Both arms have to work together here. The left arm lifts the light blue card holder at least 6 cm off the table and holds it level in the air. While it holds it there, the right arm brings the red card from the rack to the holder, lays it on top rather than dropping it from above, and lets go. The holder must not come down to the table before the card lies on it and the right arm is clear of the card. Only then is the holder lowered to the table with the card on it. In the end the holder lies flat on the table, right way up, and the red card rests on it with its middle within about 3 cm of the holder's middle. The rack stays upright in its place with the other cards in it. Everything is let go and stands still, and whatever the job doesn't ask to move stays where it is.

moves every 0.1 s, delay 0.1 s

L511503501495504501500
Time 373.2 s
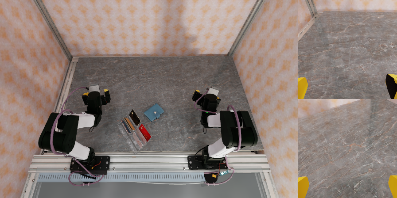C560 R584724387523540589595511470093 L421720387477540589597505523093

L522506503490509501500
L540502507486515502500
L554493512486520502500
L566489509484524502500
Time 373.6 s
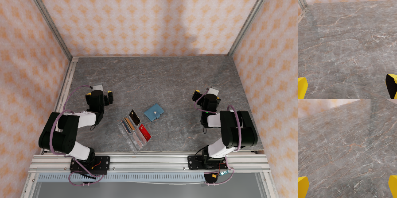C560 R584724387523540589595511470093 L428722388484548586599508514093

L570491503482526503500
L570496494479527505500
L568501487477526507500
L564509478475525508500
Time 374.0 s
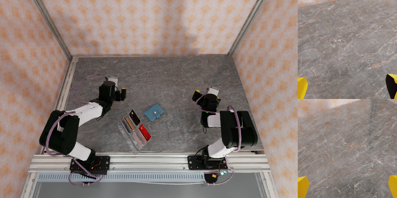C560 R584724387523540589595511470093 L448717391503558582599508490093

L560514472474525509500
L554517465473524511500
L550517462473523511500
L546518457473523512500
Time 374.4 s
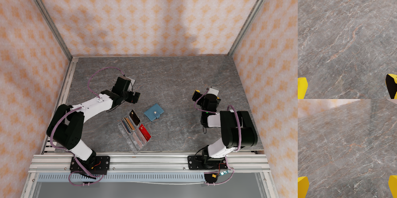C560 R584724387523540589595511470093 L470718386518574564593509463093

L542519454473522513500
L537521451473521514500
L533521449473520515500
L527521450475519514500
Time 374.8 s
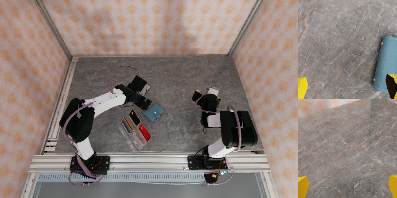C560 R584724387523540589595511470093 L488723374522590537579506439093

L523520452477517514500
L518516463482514512500
L517512473487511509500
L508507483491507506500
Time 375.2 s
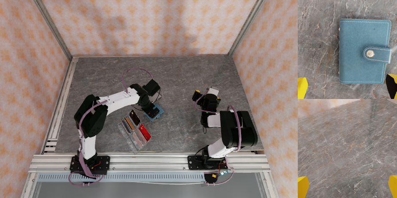C560 R584724387523540589595511470093 L498728364517597518569502427093

L501503488494504504500
L496501491495503504500
L497500493496502503500
L498500494497502503500
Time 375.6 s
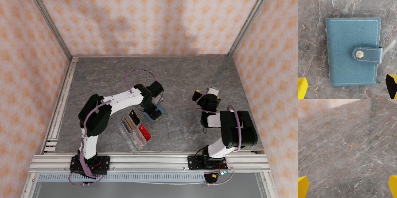C560 R584724387523540589595511470093 L501730361515598513566500425093

L498499495497502502500
L499500496497502502500
L499501496498502502500
L499502497
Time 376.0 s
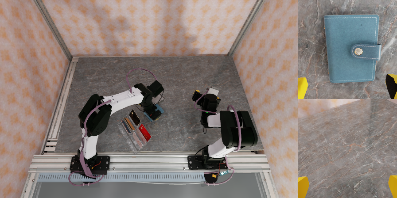C560 R584724387523540589595511470093 L500729360514598511565500424093

L499501498
hold
hold
hold
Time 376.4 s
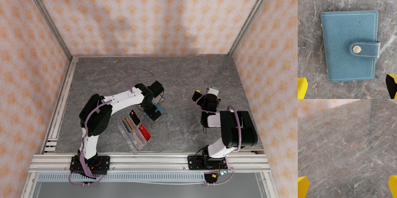C560 R584724387523540589595511470093 L500729359512599510564500423093

hold
L500505497501499498500
L499510493502499497500
L498516492
L499515494502499498500
L504509502503499496500
L505510504504498496500
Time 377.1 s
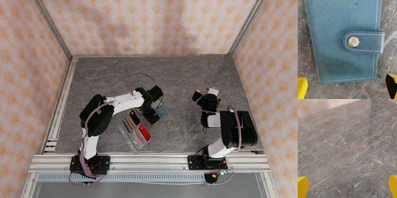C560 R584724387523540589595511470093 L498735356510599508563500422093

L502514502502498497500
L498519500501498499500
L499515500
L499512500
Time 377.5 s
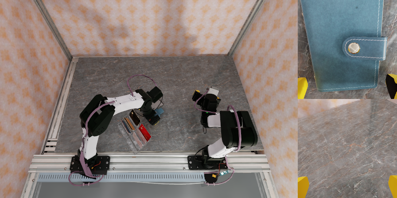C560 R584724387523540589595511470093 L499738356512599509563500422093

L500507500
L499506500
L498506500
L498506499
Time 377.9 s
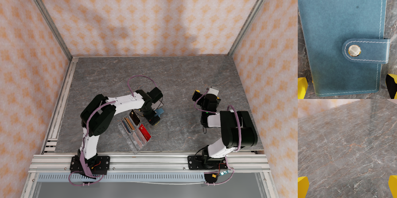C560 R584724387523540589595511470093 L499739356512599509563500422093

L499504500
hold
L501500502
hold
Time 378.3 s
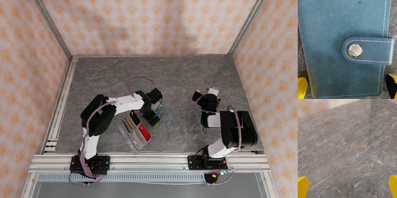C560 R584724387523540589595511470093 L499740356513599510564500423093

hold
hold
hold
R491503495497500502500 L499499500500500500460
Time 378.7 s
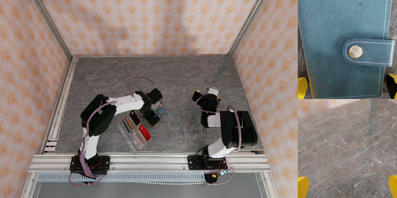C560 R584724387523540589595511470093 L499741356513599510564499423093

R481506489494501505500 L499499500500500501460
R464503482494498507492 L499499500500500501460
R455496477495498508492 L499499500500500500460
R449493470496496508490 L496495498498501501460
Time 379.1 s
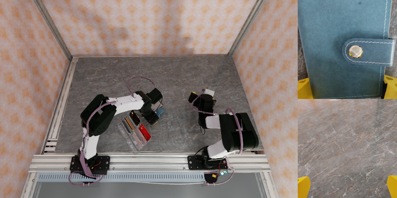C560 R578726385519545587595513473090 L499741356513599510564499423073

R447494464495495508494 L493491497497502503460
R449497458494493507491 L490480499497503503490
R452497455494493506494 L488468500497504504490
R456498452494492504491 L487455505498505503490
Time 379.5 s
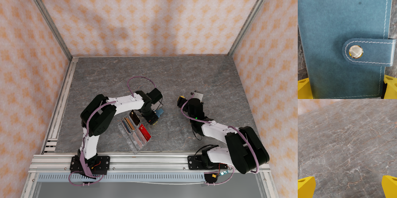C560 R553720374500546589597523488076 L498740355511599508564499423073

R458499449494491504494 L488444511499506500490
R463499447494490502492 L487439517500507498490
R466499446494490501494 L486437519501508497490
R469497445494489500491 L483443524501512496490
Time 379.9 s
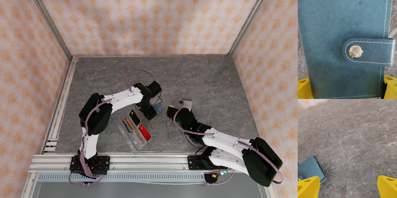C560 R534716358479548585595529507065 L495730360508599506561500421073

R471494446495489499494 L480449528501515496490
R473487447496489498491 L473461537501519496490
R474481448497489497494 L469473545501522497490
R477479447498489494490 L468490546499521498490
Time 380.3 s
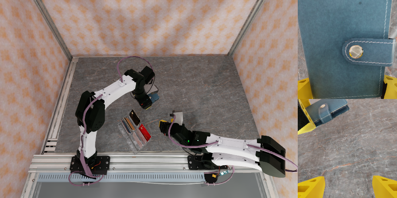C560 R520716338461554575592529526054 L489716372513599509553501415073

R480480447500490491493 L469505543497519499490
R484481449503491488490 L475510532496514500490
R487482452505492487493 L482506526497510499490
R489484461507494489492 L492498514499507498490
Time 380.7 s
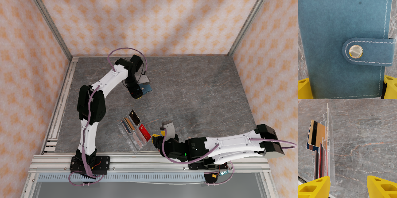C560 R508709316449558564586526545041 L478719388513599507543501410073

R488482468507496492495 L499494505499506497490
R495486486507500495500 L501494499499504497490
R502490498506502497500 L502494499499503497490
R508493507505504498500 L501494499499503497490
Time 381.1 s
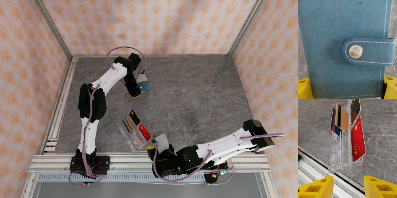C560 R502706304447560560583519553035 L477719390513599507540501408073

R507493507505503498500 L501494500499503497490
R506493506505503499500 L501494500499502498490
R505492506505503499500 L500495501
R503493504504502500500 L499498500
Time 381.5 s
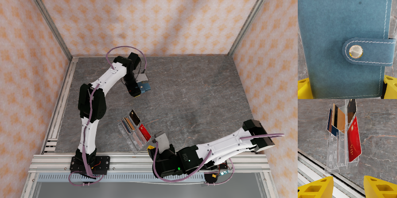C560 R503706305450560563584516552035 L477718390515599506538500407073

R501494502
R501497501 L499502499
L499502500
hold
